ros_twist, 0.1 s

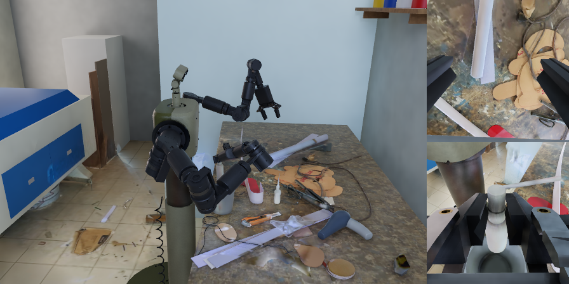R 274 -185 244, -37 79 -49, 90 44 3, 17. L 552 409 263, 38 0 -92, 76 -57 31, 78. Base. Camera 342 -1721 887, -6 94 -34, 100 6 0

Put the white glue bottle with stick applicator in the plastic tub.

right_twist: {linear: {x: 0.001, y: 0.000, z: -0.060}, angular: {x: 0.00, y: 0.00, z: 0.00}}
right_gripper: {position: 0.004}
left_twist: {linear: {x: 0.000, y: 0.000, z: 0.000}, angular: {x: 0.00, y: 0.00, z: 0.00}}
left_gripper: {position: 0.078}
cmd_vel: {linear: {x: 0.000, y: 0.000}, angular: {z: 0.00}}
